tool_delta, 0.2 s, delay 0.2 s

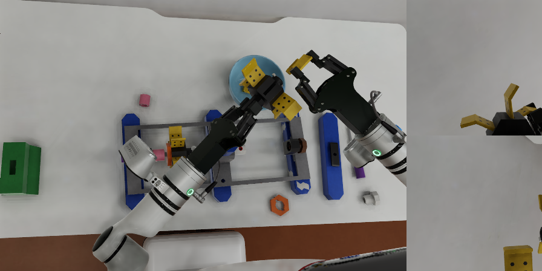R 251 491 238, -75 -6 66, -65 24 -72, 30. L 175 562 187, 65 -22 72, 24 -85 -48, 22. Camera 892, 16 96 23, 99 -17 0

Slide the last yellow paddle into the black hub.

R497514504500499502494 L500500500500500500478
